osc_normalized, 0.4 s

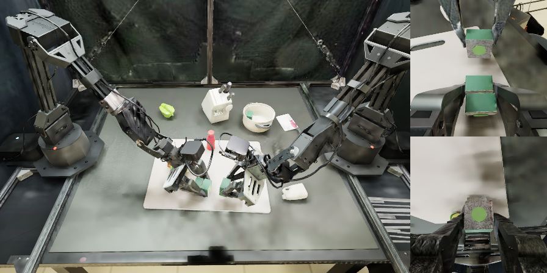R -168 -35 70, 22 65 -73, -95 32 1, 36. L -146 22 31, -28 -72 -64, -93 36 0, 36. Camera -546 27 626, 72 -1 -70, -1 -100 0

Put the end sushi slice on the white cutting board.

[0.008, -0.003, -0.003, 0.000, 0.001, -0.009, 1.00, -0.011, 0.008, -0.001, 0.001, -0.005, -0.013, 1.00]
